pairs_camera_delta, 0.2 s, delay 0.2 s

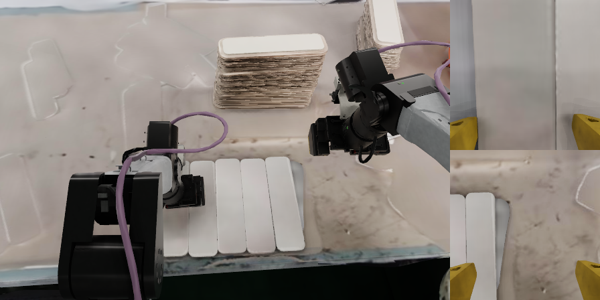R 222 -8 782, -5 24 97, 100 -3 6, 77. L -102 103 878, 7 29 95, 99 -10 -4, 70. Camera 769, 0 -63 -78

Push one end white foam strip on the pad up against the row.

R: position x=+21 y=-7 z=-23 rotation rx=+2.2 ry=+0.8 rz=-1.2 grip=+1 | L: position x=+2 y=+3 z=+1 rotation rx=-0.8 ry=-1.4 rz=-0.5 grip=+1
